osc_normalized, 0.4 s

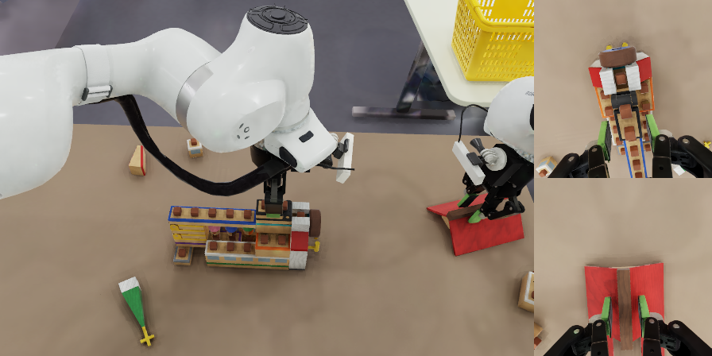R 520 -413 61, -9 25 -96, 95 30 -1, 34. L 455 -25 164, 1 0 -100, -100 1 -1, 44. Camera 12 -32 778, 62 3 -78, 4 -100 0

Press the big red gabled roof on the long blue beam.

[-0.005, 0.003, 0.000, 0.000, 0.000, 0.000, 0.22, -0.003, -0.003, 0.071, 0.000, 0.000, 0.000, 0.01]
